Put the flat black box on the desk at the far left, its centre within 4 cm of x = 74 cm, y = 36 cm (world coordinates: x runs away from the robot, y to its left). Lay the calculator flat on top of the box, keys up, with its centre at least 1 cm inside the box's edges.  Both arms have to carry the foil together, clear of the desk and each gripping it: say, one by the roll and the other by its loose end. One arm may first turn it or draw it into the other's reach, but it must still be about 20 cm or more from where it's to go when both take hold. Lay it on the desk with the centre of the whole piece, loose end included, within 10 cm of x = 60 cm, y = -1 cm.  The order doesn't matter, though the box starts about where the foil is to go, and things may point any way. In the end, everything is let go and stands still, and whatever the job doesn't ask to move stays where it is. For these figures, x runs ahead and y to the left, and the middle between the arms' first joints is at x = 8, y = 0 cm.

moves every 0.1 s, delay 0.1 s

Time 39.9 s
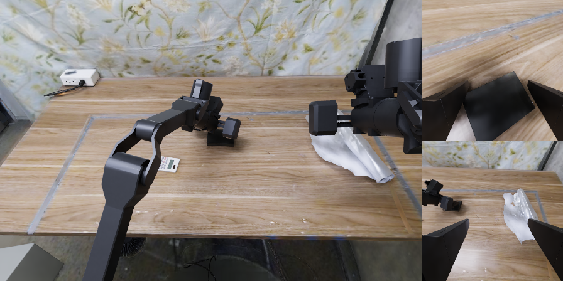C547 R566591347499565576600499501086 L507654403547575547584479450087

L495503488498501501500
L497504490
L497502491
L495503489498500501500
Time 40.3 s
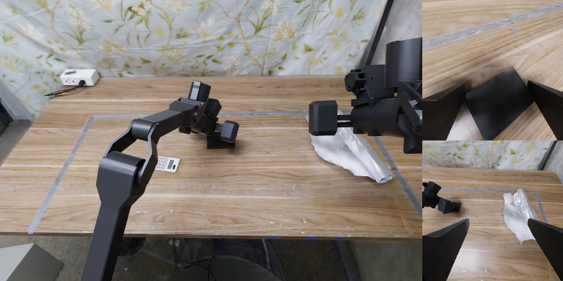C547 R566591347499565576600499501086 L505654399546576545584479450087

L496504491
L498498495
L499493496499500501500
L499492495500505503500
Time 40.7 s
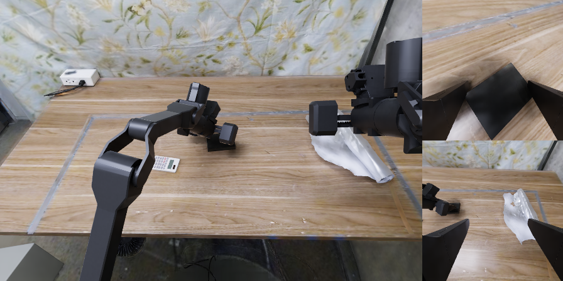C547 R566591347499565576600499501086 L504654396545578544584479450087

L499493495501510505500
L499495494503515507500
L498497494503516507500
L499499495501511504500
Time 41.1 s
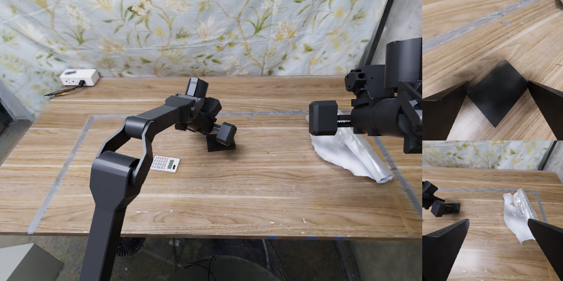C547 R566591347499565576600499501086 L504651394546580538577486438087

L499499496501510504500
L499499495502511504500
L499499495502512504500
L499498496501511503500
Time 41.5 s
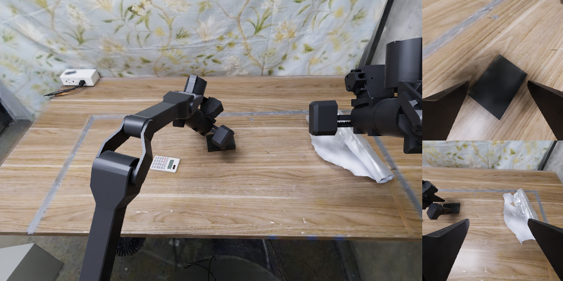C547 R566591347499565576600499501086 L503651392547582533566491426087

L499498496501511503500
L499498496502511504500
L499500496502508503500
L500499497502508502500
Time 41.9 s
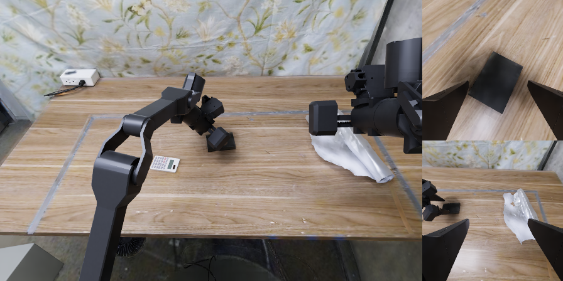C547 R566591347499565576600499501086 L502650391548583527555495417087

L499500496501509502500
L499498496502511502500
L499499497502509502500
L499497497501508502500
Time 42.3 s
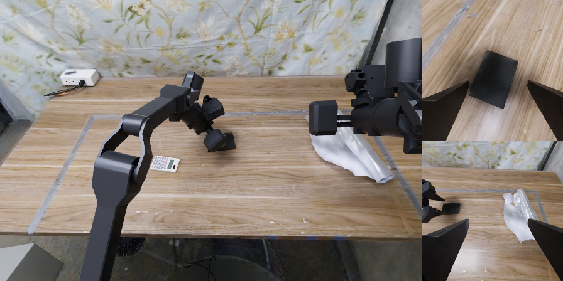C547 R566591347499565576600499501086 L502649389549584522544498410087

L499495496501508502500
L500496497501505501500
hold
hold
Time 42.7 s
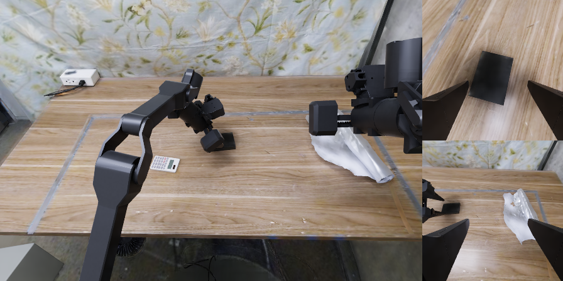C547 R566591347499565576600499501086 L502648388550585519536500407087

hold
hold
L502504503
L504507507
L504510509500499499500
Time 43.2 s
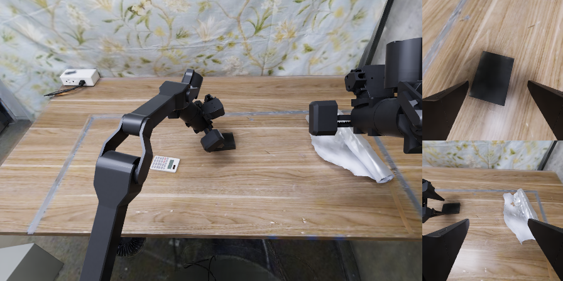C547 R566591347499565576600499501086 L502649389550584519536500407087

L504510508
L504511506500499499500
L504510505
L503513503
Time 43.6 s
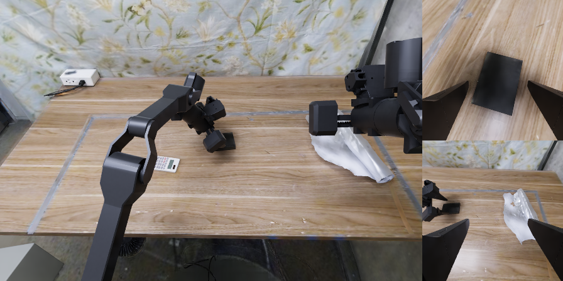C547 R566591347499565576600499501086 L503653392550584521538500407087

L504512502
L503510501
L501509501
L500506500
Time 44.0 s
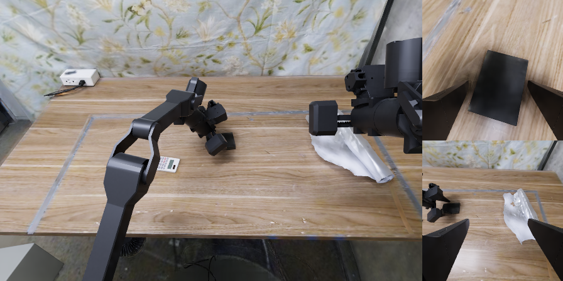C547 R566591347499565576600499501086 L504657392551584521538500407087

L500503500
L500502500500499500460
L500501500500499500460
L500501500500500500460
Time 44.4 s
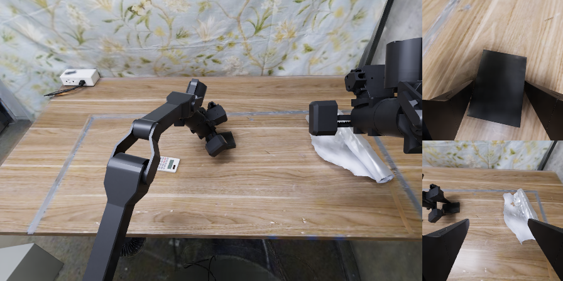C547 R566591347499565576600499501086 L504658393551584521538500408070

L500500499500500500460
L500500500500500500460
L500502499499500500460
L500494499
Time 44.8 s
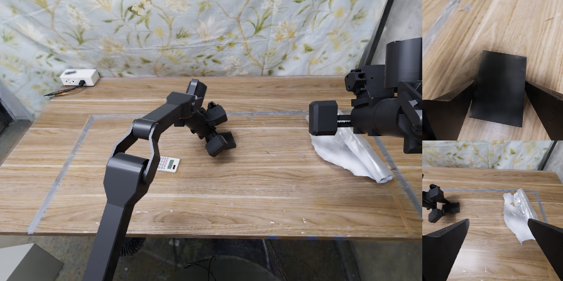C547 R566591347499565576600499501086 L504658393550584521539500408067

L499489498
L499491499
L500489499
L499488498
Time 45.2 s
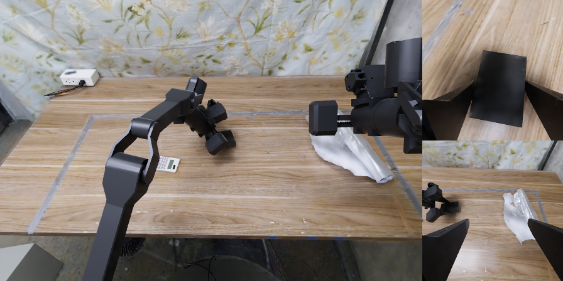C547 R566591347499565576600499501086 L504655392550584521539499408067

L499490498
L500489498
L499488497
L499491498
